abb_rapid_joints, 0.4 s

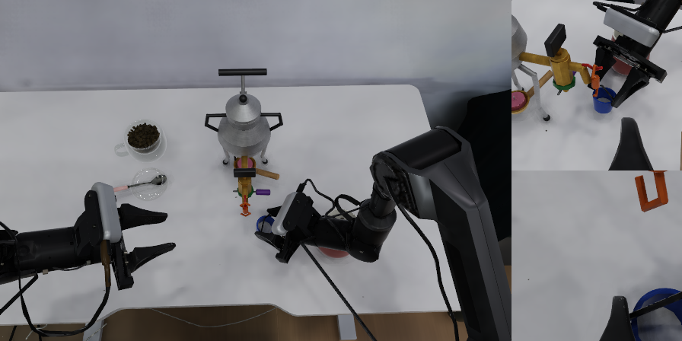R joints 23 144 -43 -36 -61 -5, 307 -43 71, 37 74 -56, 89 -45 -1, 51. L joints 7 96 -17 84 -62 -15, 222 133 260, 28 -86 -42, -95 -31 0, 43. Camera -1 0 850, 49 -2 -87, -4 -100 1
T_ROB_R: MoveAbsJ [22.5,144.2,-43.2,-36.4,-61.0,-4.6], vmax, fine, tool0;
T_ROB_R: g_MoveTo 51.0;
T_ROB_L: MoveAbsJ [7.0,96.1,-17.1,84.1,-62.2,-14.6], vmax, fine, tool0;
T_ROB_L: g_MoveTo 43.0;

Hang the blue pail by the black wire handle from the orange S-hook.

T_ROB_R: MoveAbsJ [22.7,144.1,-43.3,-36.8,-61.7,-4.9], vmax, fine, tool0;
T_ROB_R: g_MoveTo 10.5;
T_ROB_L: g_MoveTo 43.3;
